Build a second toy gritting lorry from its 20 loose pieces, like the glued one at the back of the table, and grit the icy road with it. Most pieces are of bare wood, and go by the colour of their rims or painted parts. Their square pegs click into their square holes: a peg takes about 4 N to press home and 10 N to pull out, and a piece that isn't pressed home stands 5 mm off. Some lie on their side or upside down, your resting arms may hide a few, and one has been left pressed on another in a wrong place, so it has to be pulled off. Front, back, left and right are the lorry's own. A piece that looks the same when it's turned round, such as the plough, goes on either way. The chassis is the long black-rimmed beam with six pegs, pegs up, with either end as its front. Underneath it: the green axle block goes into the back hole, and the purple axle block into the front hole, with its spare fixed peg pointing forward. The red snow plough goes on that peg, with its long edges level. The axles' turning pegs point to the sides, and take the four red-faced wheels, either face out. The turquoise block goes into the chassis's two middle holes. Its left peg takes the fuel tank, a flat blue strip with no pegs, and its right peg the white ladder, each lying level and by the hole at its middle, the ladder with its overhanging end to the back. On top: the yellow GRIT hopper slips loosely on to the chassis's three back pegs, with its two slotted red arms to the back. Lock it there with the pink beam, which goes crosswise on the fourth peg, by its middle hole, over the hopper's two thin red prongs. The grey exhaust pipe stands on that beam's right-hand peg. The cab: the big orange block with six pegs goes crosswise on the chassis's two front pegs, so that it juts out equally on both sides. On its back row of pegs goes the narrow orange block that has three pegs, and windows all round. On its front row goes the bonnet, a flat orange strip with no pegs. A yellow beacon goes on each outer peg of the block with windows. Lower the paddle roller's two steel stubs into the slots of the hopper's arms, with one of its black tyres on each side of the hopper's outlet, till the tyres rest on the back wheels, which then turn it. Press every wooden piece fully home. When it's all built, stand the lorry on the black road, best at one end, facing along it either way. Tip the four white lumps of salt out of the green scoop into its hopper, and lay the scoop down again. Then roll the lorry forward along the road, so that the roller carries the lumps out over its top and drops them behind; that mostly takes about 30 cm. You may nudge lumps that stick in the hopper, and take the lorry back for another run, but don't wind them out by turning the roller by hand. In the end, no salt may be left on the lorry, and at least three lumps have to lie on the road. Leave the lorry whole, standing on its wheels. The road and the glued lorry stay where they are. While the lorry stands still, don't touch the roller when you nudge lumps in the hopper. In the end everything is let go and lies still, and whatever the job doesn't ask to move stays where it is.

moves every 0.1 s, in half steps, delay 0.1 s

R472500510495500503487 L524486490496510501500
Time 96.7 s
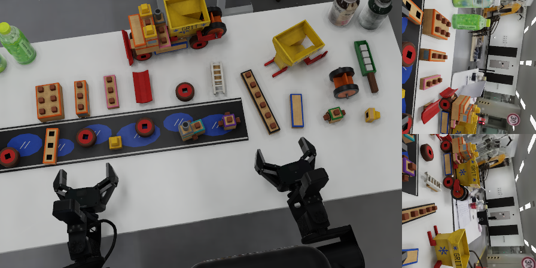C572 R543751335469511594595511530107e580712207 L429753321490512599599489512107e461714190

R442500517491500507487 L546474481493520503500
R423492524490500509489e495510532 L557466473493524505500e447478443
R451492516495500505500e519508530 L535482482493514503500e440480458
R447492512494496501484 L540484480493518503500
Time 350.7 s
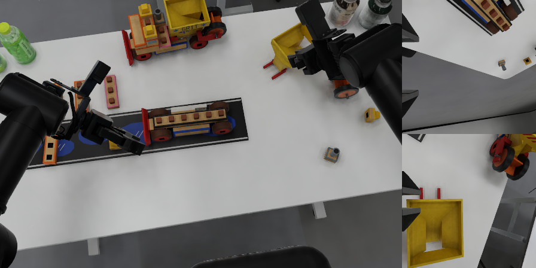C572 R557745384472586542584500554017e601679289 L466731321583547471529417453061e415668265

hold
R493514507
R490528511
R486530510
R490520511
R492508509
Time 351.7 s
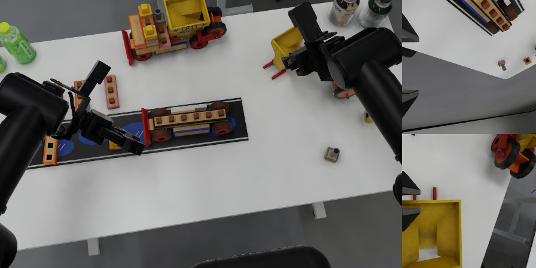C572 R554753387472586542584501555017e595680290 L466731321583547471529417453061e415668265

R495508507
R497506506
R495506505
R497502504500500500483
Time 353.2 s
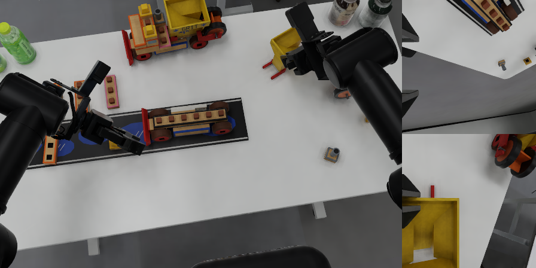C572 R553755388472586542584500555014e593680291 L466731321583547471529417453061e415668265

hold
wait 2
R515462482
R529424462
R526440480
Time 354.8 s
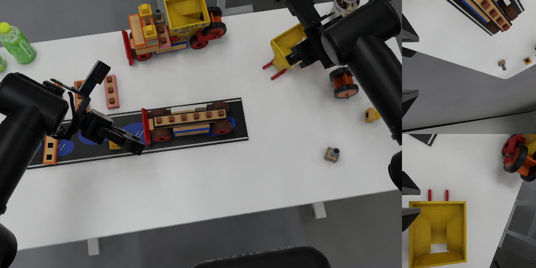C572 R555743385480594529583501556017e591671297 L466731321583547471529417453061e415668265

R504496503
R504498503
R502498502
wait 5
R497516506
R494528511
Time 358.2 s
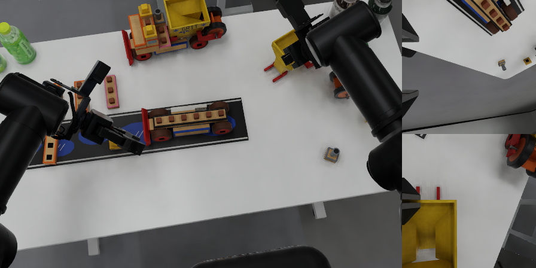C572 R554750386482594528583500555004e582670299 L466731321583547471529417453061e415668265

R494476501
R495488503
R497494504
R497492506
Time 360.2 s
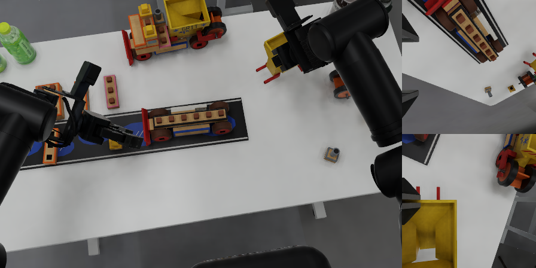C572 R543738377483594530587500549004e586676295 L461737327580560493550428452061e409670259

R466488446500508500497e516520486 L484522522512478514500
R477492456498506500497 L486516514508482511500
R479494456498506500497 L488516512509484510495
R465490444500508502497 L484522522512480514495
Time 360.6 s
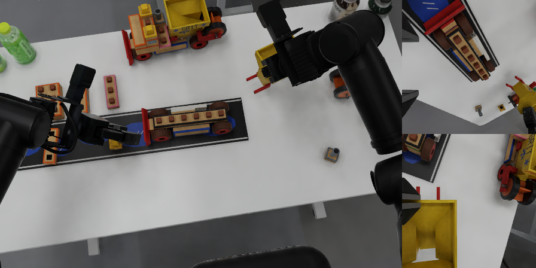C572 R538735368486594531590499544004e586681292 L459741331574567508562437454060e407672255

R469498452 L485518516508484511500
R469500452498506502497 L488516514509482510500
R464492446498508500497e506528477 L484520522512478514500
R463498453497504504497e521514483 L486518512509484510500
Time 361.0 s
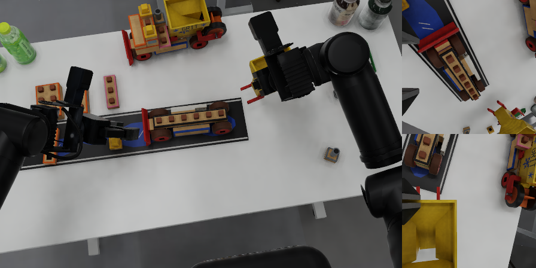C572 R530732358485594532592502539004e584687288 L456745336564573524575447460057e405675251

R472500463501506496497 L488518514511484510500
R456490460500510498497 L482524521512478514500
R451494464498506502497e501504496 L488518512509484510500
R449494477498506500497e501490508 L488518512509484510495
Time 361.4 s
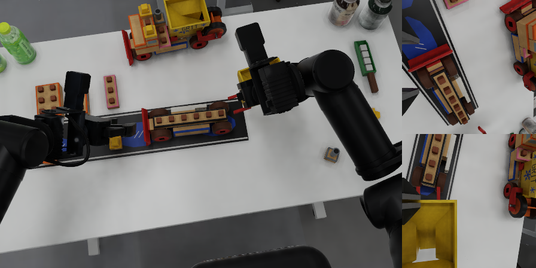C572 R522730351487594532594502534004e585690286 L453749339555575537583456466057e405678246

R447486491501510496497 L482522521512478514495
R447484491502506500497 L490520513508484511500e507526481
R446484497502506500497 L490520511508484511500e509528481
R439484504500510498497e477464531 L487520520512478512500
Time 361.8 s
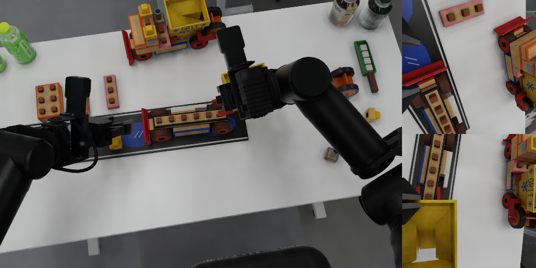C572 R513728350490594533597501526004e582687289 L449752344541577549591468475052e405682243

R445484501500506498497e481464529 L492518513509484510500
R448490497502506498497 L494520511509484510500
R438498494500512498497 L486522522512478514500
R445500489500508500497e471478516 L494520511507484509500
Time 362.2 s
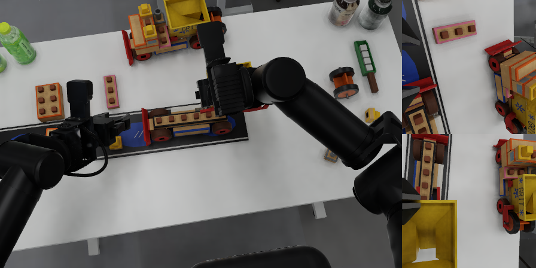C572 R501726350493594533598501518004e578683292 L446756348525575561597478487052e407687240

R460512483500504498497 L494520513509484510500
R469526481500506498497 L484518522512480514500
R467528476 L494520511509484510500
R483528483e501488508 L492522513509484510495
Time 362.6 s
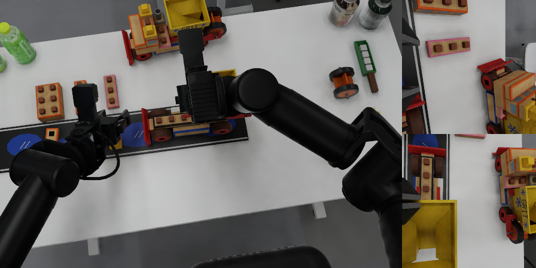C572 R494729347495594534599500515004e573681294 L444759352512572568599486498052e411691239

R495526493e512478514 L485522516508482511495
R506520503 L490522513506484511500
R504510503 L495514507505490507500
R502506500 L497512506503492505500
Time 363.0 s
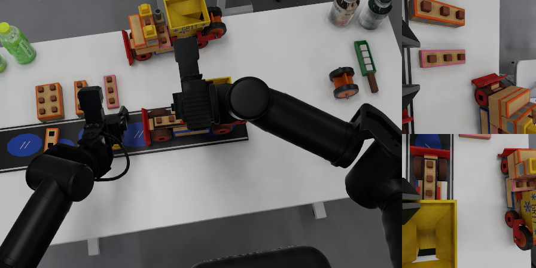C572 R493732346494594534599501515004e574680295 L442762355499569572600493507048e415695239

R502504500e510472516 L493512507503492505500
R502504500e513466518 L495514507505492505500
R505500507 L493514507505490507500
R502502502 L493514505503490507500
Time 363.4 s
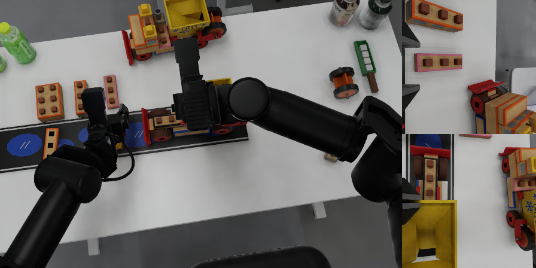C572 R493733346495594534599500515004e575676297 L440764357491566575599498514048e418697240

R498506498 L495512505503492505500
R500504498e506476513 L495508503502496502500
Re506476513 L498506500
R505498507
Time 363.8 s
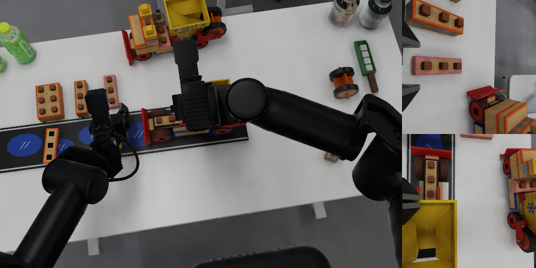C572 R492733346494594533599501515004e575675297 L439766357487564575598499517048e420698240

R503502505
R504502503
hold
hold
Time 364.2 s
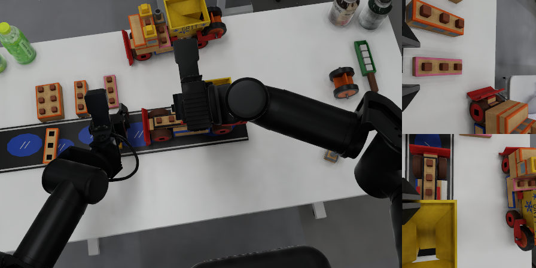C572 R493733346495594534599500515004e575674298 L439766357487564575598499518048e420698240

hold
hold
hold
R503504496500504500497
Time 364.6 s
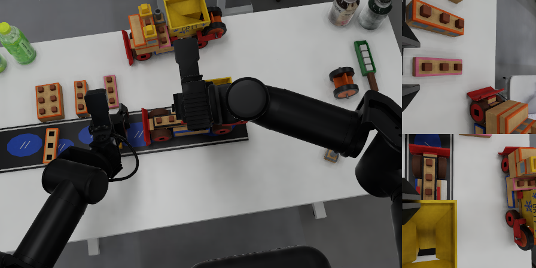C572 R493733346495594534599500515004e576674298 L439766357487564575598499518048e420698240

R505508495500506498497
R503512494
R501512496e503484509
R498510498e504478511
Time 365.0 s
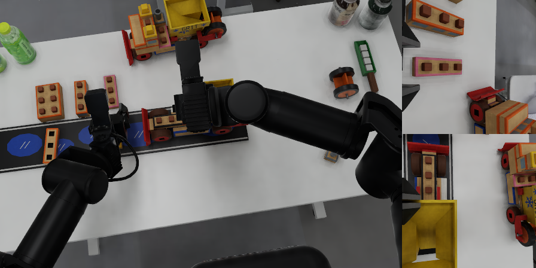C572 R493734345496594534599500512004e576674298 L439766357487564575598499518048e420698240

R504504503
R502504502
R502506500
R502504500e503482509
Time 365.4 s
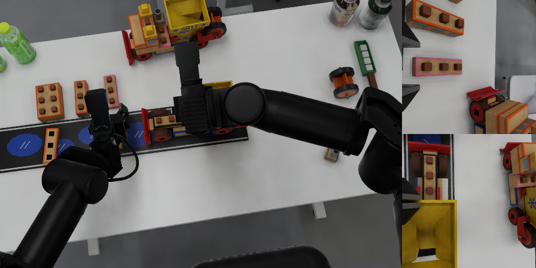C572 R493736345496594534599500513004e576671299 L439766357487564575598499517048e420698240

R502506500e503478509
R503502505
R502502502
R500506500
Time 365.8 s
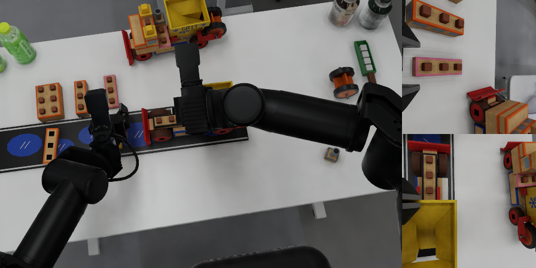C572 R493736345496594534599499513004e576669300 L439766357487564575598499517048e420698240

R500508500
R500506500e501488504
Re501488504
hold
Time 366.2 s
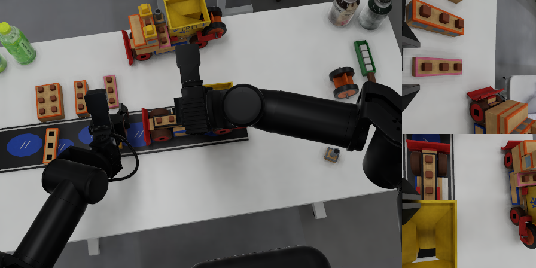C572 R494737346496594534599500512004e576668300 L439766357487564575598499517048e420698240

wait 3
R500506500
R500512500
R500512500
R502512498
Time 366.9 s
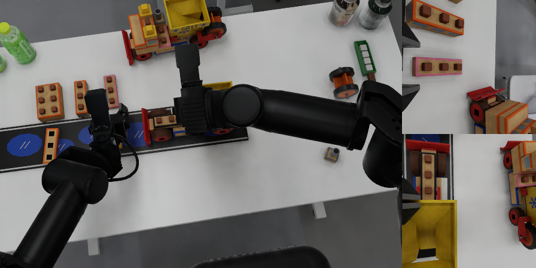C572 R493737346496594534599500513004e576668301 L439766357487564575598499517048e420698240

R504512499
R506512499e502494502
R506512499e502494502
R510512500
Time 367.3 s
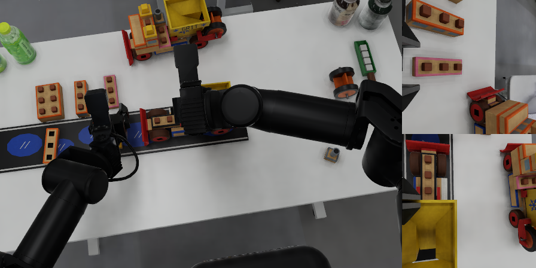C572 R492738346495594534599501513004e575667301 L439766357487564575598499517048e420698240

R508512499
R508512499
R509512497
R509512497
R508512499
R508512499
R508512499
R510512500
R510512500
R508516499
R508520499496500497497
R510524500
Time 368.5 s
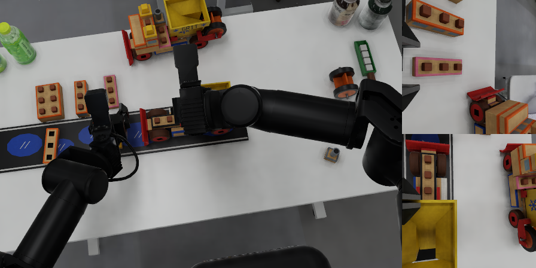C572 R492738346495594534599501513004e575667301 L439766357487564575598499517048e420698240

R514528500
R504512499
R506512499
R508512499
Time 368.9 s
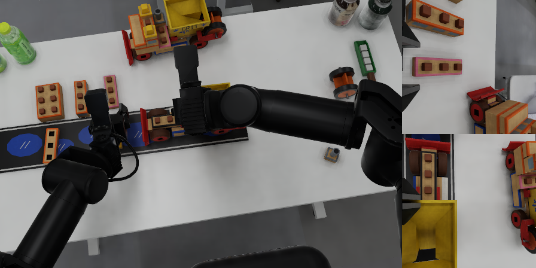C572 R492740346495594533599500513004e575667301 L439766357487564575598499517048e421698241

R508512499
R508512499
R508512499
R508512499
R508512499
R508512499
R508512499
R508512499
R508512499
R508512499
R506508499500502498514 L499516520
R502504500500502500511 L496530536500498502500
R502502498500500500508 L497522528
R501496496 L498516524
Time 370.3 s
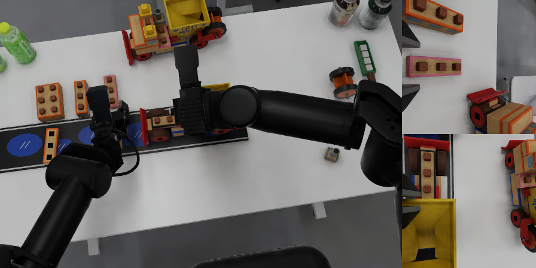C572 R492740346496594534599500513013e575667301 L439770362486565575598500518048e424699245

R503494496 L494518525
R502494498 L497512516
R503486496e503480507 L499504508
R503480494e507476509
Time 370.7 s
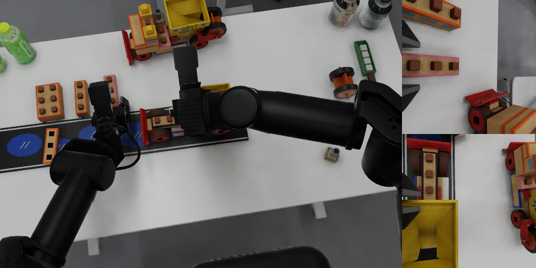C572 R492739345495594534599500513013e575667301 L438772365486565575598500518048e428699248

R507480497
R507486497 L500500502
R505488497
R503486496 L500500502
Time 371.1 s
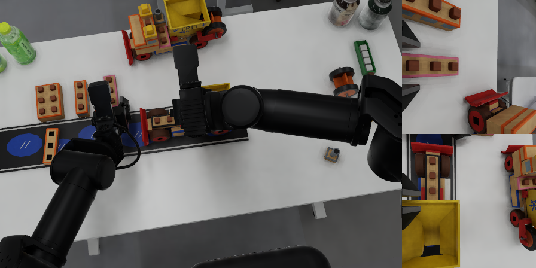C572 R492735344495594534599500513013e576664302 L438772365486565575598500518048e428699248

R503486496 L500500502
R502488498e503478507 L500502502
R504494501e501480506 L500502502500500500460
R506498503 L500500500500500500460
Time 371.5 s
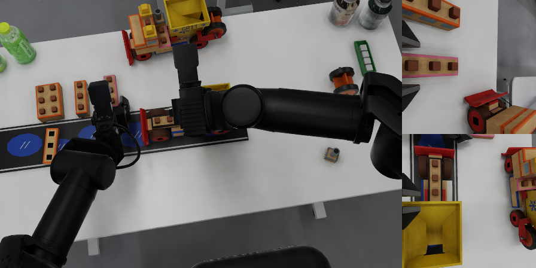C572 R492732343495594534599500513013e577662302 L438773366486564575598500518036e428699249

R504502501 L500500500500500500464
R504502501 L500500500500500500470
R504502501 L498500500500500500470
R504502501 L498500500500500500470
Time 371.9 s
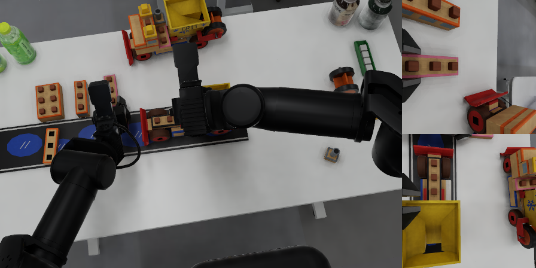C572 R493732343495594534599500513013e577661303 L438773366486564575598500518031e428699249

hold
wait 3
R522496500 L509472493
R547490500 L520444489
R559488502 L524430488
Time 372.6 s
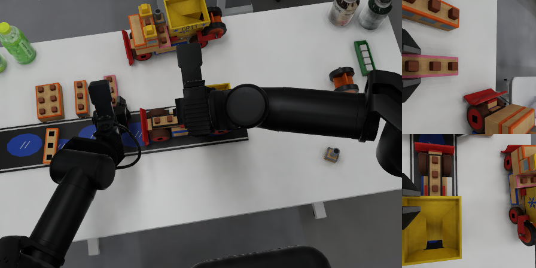C572 R497732343496594534599500513013e581660302 L440767364486565575598500519031e426698247

R535490500 L515458492
R535488500 L523464485
R545486499e541478497 L537458474500502500490
R558484503e552474494 L547448473
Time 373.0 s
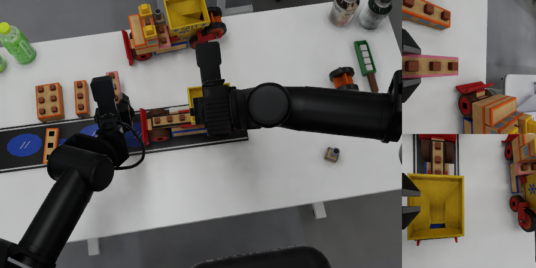C572 R506730343495594533599501513013e590658301 L445758361486564575598500518031e422698244

R559486502 L552460470
R557488499 L558468465500504500490
R557488499 L563474462
R535490500 L536486476e509514485
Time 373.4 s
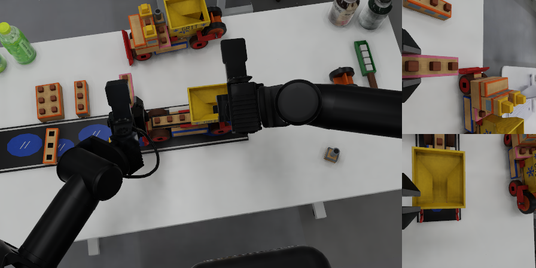C572 R518727343496594534599500513013e600655299 L455750355487564576599501517031e421699241

R535490500 L541488474e512516486
R545488499 L552482468
R558486503 L567478462500504498490
R534490502 L545490475
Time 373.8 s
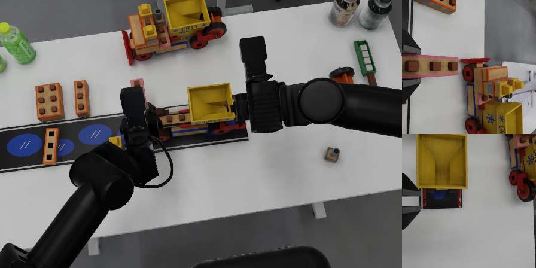C572 R526726343496594533599500513013e606653297 L463747350487564576599501516031e423701239

R510494502 L543490475
R496496499 L552482468
R498496500e497486504 L569478461
R498496500e497486504 L545488475
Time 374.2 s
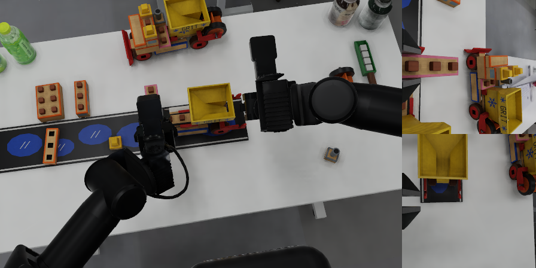C572 R528725343495594534599501512013e609652295 L473743343487564576599501516031e426703237

R500500502 L545506483500504500490
L549518486
L558522483
L540516488
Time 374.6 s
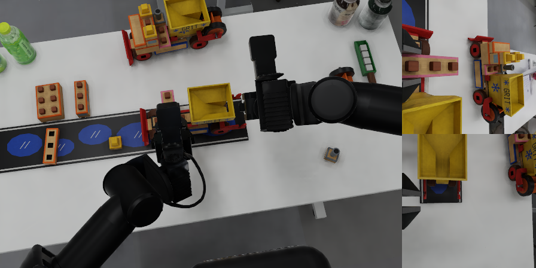C572 R528725343496594534599500513013e609651296 L483745341489564576599501514031e430705237

L525520498
L514524502
L510524504
L510520504
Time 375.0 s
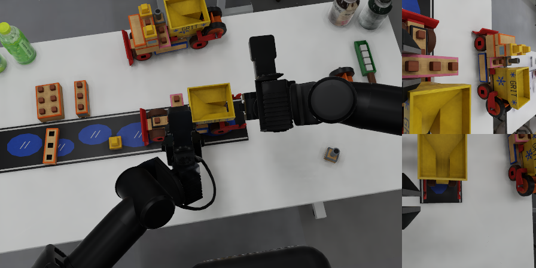C572 R528725343496594534599500513013e609650296 L486748341489564576599501514031e433707238

L508516503
Re497488504 L508514503
Re497486504 L508514503
L506512501
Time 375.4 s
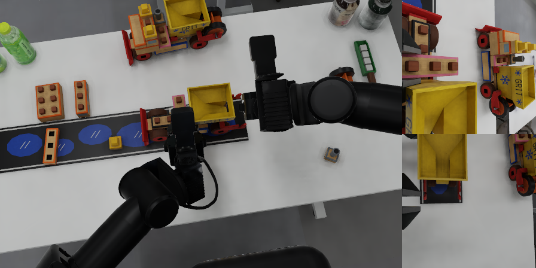C572 R528725343496594534599500512013e609650296 L487752342489564576599501514031e435707238

L504510501
L502506500
L502504498
hold
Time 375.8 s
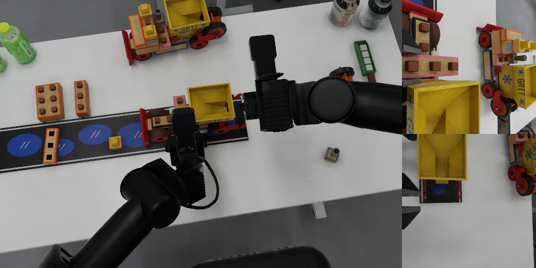C572 R528725343496594534599500513013e609649296 L487753342489564576599501514031e435708238

hold
hold
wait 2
L500504498500502498490
L499506496
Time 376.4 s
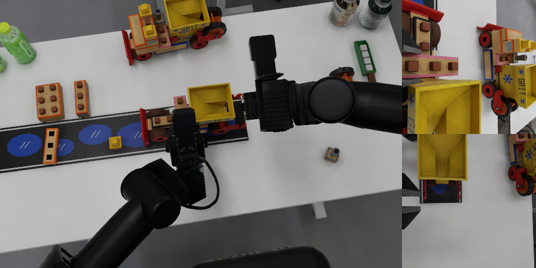C572 R528725343496594534599500513013e609649296 L488753342490564576599500513031e435708238

L495508495
L498506498
L500504500
L498504500
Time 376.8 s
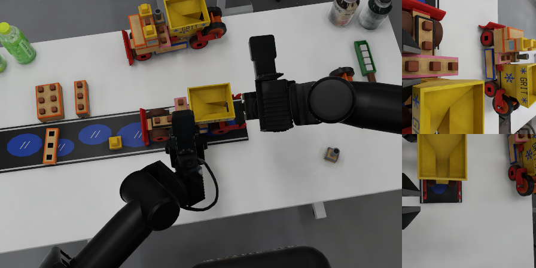C572 R528725343496594534599500513013e609649296 L487755341490564576599500513031e435708237

L500504500
L500504500
L500504500
L500504500
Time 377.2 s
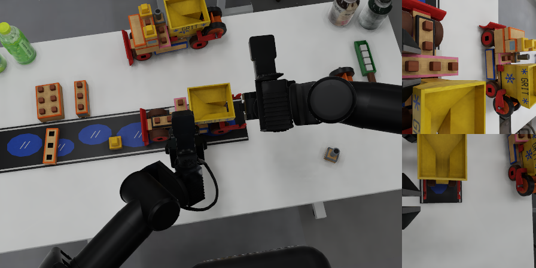C572 R528725343496594534599500513013e609649296 L487755341490564576599500513031e435708237

L500506498
L500508498
L500506498
hold
